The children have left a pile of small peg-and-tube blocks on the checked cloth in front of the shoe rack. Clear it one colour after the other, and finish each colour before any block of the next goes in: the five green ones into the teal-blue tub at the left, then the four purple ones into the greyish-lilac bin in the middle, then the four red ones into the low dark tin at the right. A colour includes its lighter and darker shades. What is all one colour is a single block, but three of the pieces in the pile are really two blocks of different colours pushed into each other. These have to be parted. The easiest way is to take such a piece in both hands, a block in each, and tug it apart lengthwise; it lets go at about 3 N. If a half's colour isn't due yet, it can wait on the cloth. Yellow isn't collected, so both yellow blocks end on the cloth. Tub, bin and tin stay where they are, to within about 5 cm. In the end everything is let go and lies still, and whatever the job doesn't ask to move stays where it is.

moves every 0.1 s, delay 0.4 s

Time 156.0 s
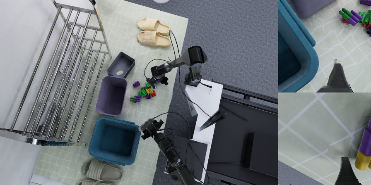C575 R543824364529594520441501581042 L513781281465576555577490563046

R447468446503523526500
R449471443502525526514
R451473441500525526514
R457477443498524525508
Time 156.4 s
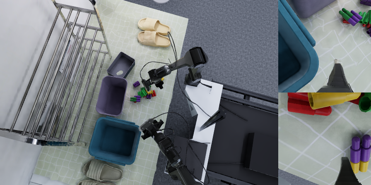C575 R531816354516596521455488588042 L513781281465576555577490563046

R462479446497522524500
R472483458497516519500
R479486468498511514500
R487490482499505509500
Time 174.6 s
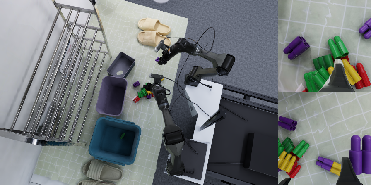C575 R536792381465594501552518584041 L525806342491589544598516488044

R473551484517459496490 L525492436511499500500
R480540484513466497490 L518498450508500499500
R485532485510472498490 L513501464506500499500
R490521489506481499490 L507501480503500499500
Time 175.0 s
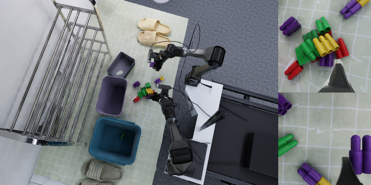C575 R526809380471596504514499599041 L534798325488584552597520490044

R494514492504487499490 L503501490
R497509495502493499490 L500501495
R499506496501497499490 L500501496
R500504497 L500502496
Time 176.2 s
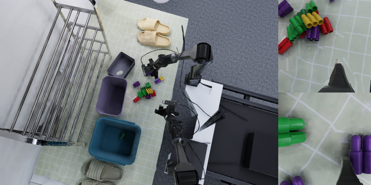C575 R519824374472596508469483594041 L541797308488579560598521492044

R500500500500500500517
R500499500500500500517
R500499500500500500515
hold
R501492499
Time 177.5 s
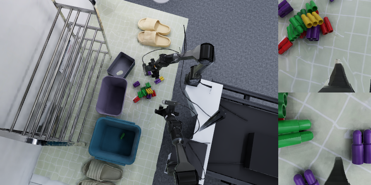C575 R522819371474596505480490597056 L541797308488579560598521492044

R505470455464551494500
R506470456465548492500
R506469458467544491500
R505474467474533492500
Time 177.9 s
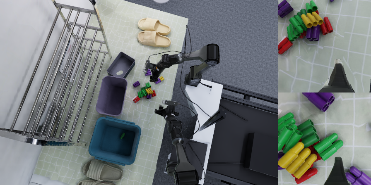C575 R524812359474596490533519593056 L541797308488579560598521492044

R503478475480524494500
R501484485488513497500
R499487492494506500500
R498489496497501502500
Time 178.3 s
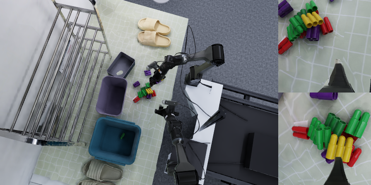C575 R526806346472592471576539552056 L541797308488579560598521492044

R498490497
R498491497
R498491498
R498492498
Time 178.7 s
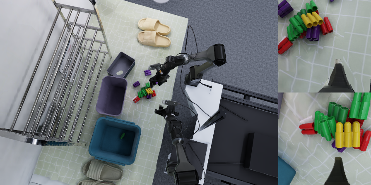C575 R527803342472589465585540534056 L541797308488579560598521492044

R499495499
R499498500
hold
hold
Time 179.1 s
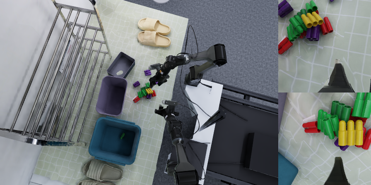C575 R527802341470589464584542533056 L541797308488579560598521492044

hold
hold
R499508500503501499500
R499515500506501499500
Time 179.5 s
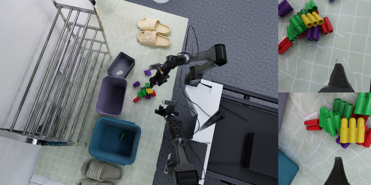C575 R527801341470588464584542534056 L541797308488579560598521492045

R495523496508502500500
R492531493509503501500
R490538489507503501500
R489540488505502501500
R490537490503501501500
R492533492
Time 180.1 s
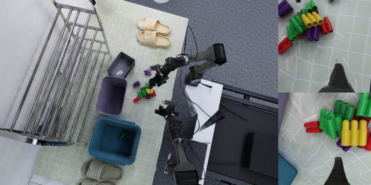C575 R526804340469590468584541536056 L541797308488579560598521492045

R495524495
R498518497
R501512498
R503509499
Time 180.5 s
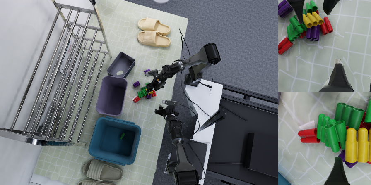C575 R522815336468591473584541536056 L541797308488579560598521492045

R504508500501499499460
R504507501501499498460
R504507501501499498460
R504507501501500498460
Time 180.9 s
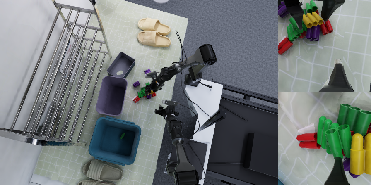C575 R520818335467590473584541536056 L541797308488579560598521492045

R502497500500501499460
R501487498499501499460
R503469499
R502450500
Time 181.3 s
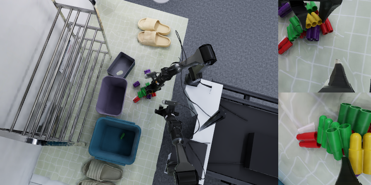C575 R520818335467590473583542536042 L541797308488579560598521492045

R501448502
R502455504
R502472504
R501484503
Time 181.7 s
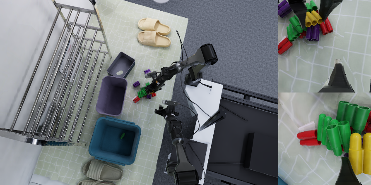C575 R521814334468591473585540535042 L541797308488579560598521492045

R499491503
R497492502
R497491502
R497492502
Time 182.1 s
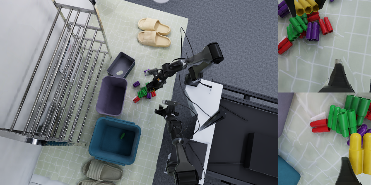C575 R522803334469591472584540536042 L541797308488579560598521492045

R498493502
R498496502
R499498501
hold
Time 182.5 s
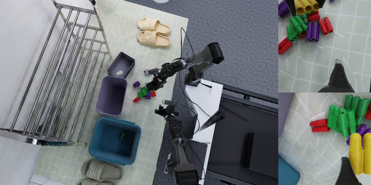C575 R522803334469591472585540536042 L541797308488579560598521492045

hold
hold
R502505509502503498490 L496503500498500500500
R505510518504505495490 L491506501497500499500
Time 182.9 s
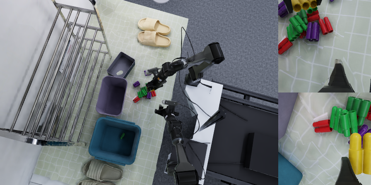C575 R521801335468591473584541535042 L541797308488579560598521492045

R512521540509513489490 L482514502494500496500
R520532558513519484490 L475521505491501493500
R529542572516524480490 L469522510493503490500
R535548578518526477490 L466521513495504487500
R537547571516523478490 L465515517501505488500
R537544562515520480490 L466509519506505489500
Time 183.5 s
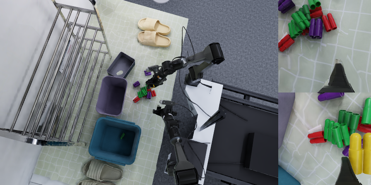C575 R522803343470593480589535530042 L537799308490581557598518493045

R533537545511515484490 L474504517508505492500
R528531532508511487490 L481500514507504494500
R520522519504507491490 L491499510505503497500
R514517511502504494490 L498499506502503498500
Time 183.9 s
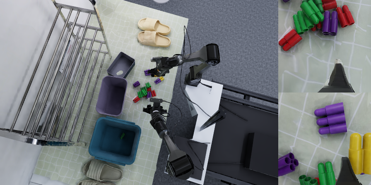C575 R531816366488599504599512508042 L524806311501584554599505491045

R509511504501502496490 L502499504501503498500
R507509501500500497490 L503499503
R506508499 L503499503
R506507499 L502500503
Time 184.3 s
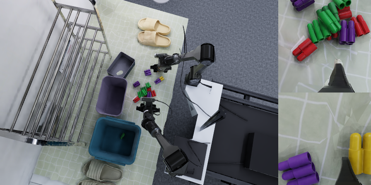C575 R538823377501599514600499496042 L517807315505580560600501490045

R506507499 L501500502
R506507499
R505506499
R503503499
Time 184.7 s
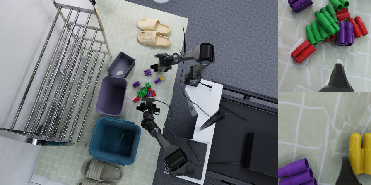C575 R539824378502599515600499495042 L517807315507580560599500489045

R501501499
R501501500
hold
R500500500500500500517 L501505506500500501495
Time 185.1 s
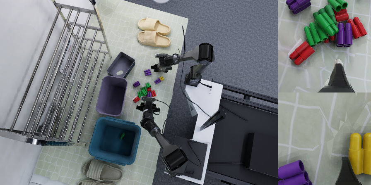C575 R540825378504599514600497495042 L518807315508579560599499488045

R500499500500500500517 L503511512501500502495
R500499500500500500514 L504522520
L505531527
R499492500 L504533528
R498486499500498501500 L503531526
R497476494499489504500 L502521519
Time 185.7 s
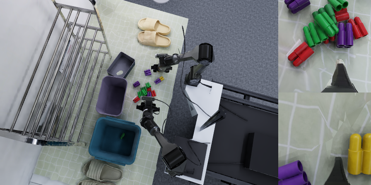C575 R540825378504599514600497495057 L518809317509580560599499487041

R496467490498481507500 L502513514
R495466484499467512500 L501505508
R496469480500457515500 L501502505
R497474478504449517500 L501500503500500501460
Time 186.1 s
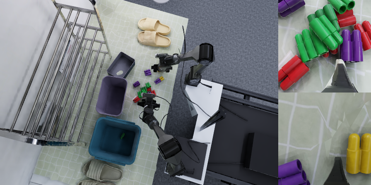C575 R541823378503599514600497498057 L520821325508580560599499487041

R497477478507446519500 L501499502500500501460
R496478479512446522488 L501499501500500501474
R496477480516447524488 L501500501500500501474
R495477483519451524493 L500496500500500501474
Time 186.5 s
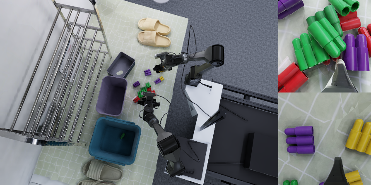C575 R540815374488599512594508532057 L520823327508579560599499488034

R495477485521455523500 L499491498500500500490
R495481488518466519500 L500477498
R496484491514476515500 L500462498
R496489494507487510500 L499450496
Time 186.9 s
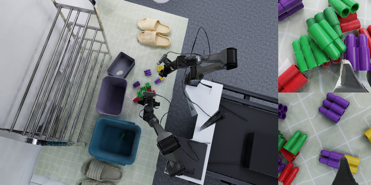C575 R541809368460592508557518580046 L520823327508579560599500487028

R496491496503494506500 L500446494
R496493497500497504500 L500456492
R496493497499499503500 L499467492
R496493498500499504500 L499482494
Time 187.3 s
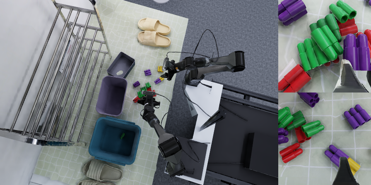C575 R540805365442581506521508597045 L519816327507579561599501488028

R496493498499500503500 L498491496
R496494499500500503500 L498495497
R497496499 L498496497
R497496499 L498496497
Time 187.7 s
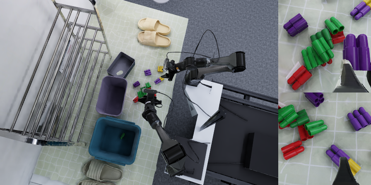C575 R540804365441580505517507598045 L520803326508579560599500486028

R498497500 L497496498
R499498500 L498497498
R499498500 L499498499
R499498500
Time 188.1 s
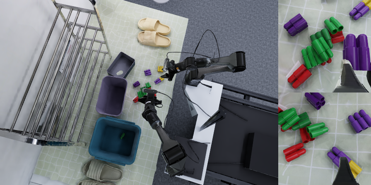C575 R539804364439579504517507598045 L520802326508580560599500486028

hold
hold
hold
hold
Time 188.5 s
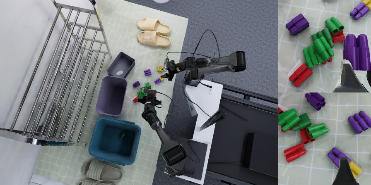C575 R539803364439579505517507598045 L520801326508579560599500487028

L500506497498503501490
L500512494496507502490
L501527487493516503490
L501539481491523503490
L503547475490528502490
L507547473491530500490
L509539476494526499490
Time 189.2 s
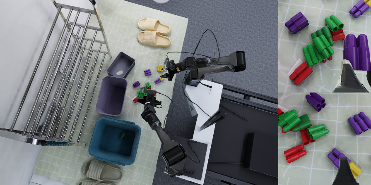C575 R539803364439579505517507598045 L520802324510581559599500484028

L509532479496522498490
L508523485497515497490
L508518488498511497490
L508512492498506497490
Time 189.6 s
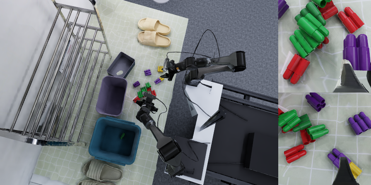C575 R539803364439579505517507598045 L519815317522586546590501457028

L507509495498503497490
L507508496498502497490
L506508496498501497490
L505507496
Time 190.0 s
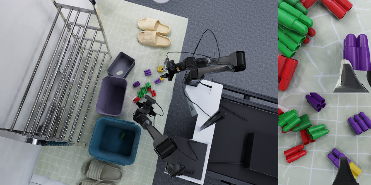C575 R539803364439579505517507598045 L520820313529587541582499443028

L505507497
L505506497
L504504497
L503503498
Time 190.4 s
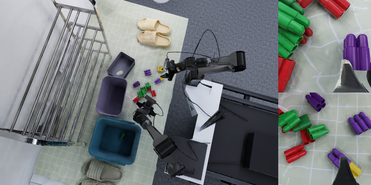C575 R539803364439579505517507598045 L520820313530587540581499442028

hold
hold
hold
hold
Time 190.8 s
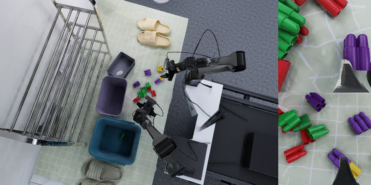C575 R539803364439579505517507598045 L521822312532587539581497441028

L500500500500500500517
L499500500500500500517
L499499500500500500514
hold
L498493499
L497488499500501501500
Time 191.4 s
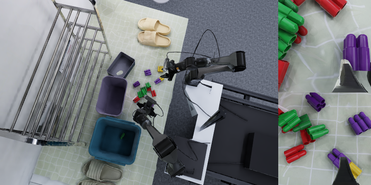C575 R539803364439579505517507598045 L521822312532586539581496441035

L494479503499507507500
L490470509498512513500
L484464523496519525500
L484462534495524533500
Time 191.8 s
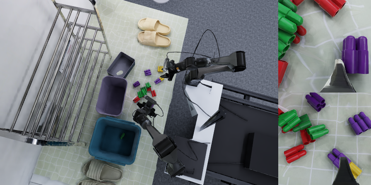C575 R539803364439579505517507598045 L522822311533586538581495441043

L483461541496522538517
L482462542497518538517
L485468533499511530509
L488473526500507523500
